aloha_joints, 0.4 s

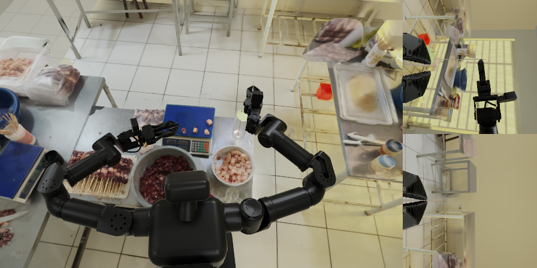R joints 96 -105 -106 -120 -99 11 -57, 628 -347 484, 97 -20 -17, -20 -98 0, 2. L joints -102 74 -111 -121 85 -9 -23, 457 45 429, 32 -94 -6, -95 -32 4, 13. Camera -180 -44 1427, 51 -2 -86, -6 -100 -1
[-1.783, 1.289, -1.938, -2.115, 1.475, -0.156, -0.405, 0.14, 1.684, -1.828, -1.854, -2.091, -1.729, 0.189, -0.990, 0.02]

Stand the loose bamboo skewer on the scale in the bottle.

[-1.783, 1.289, -1.938, -2.115, 1.475, -0.156, -0.405, 0.14, 1.836, -1.841, -1.751, -2.093, -1.573, -0.010, -0.972, 0.00]
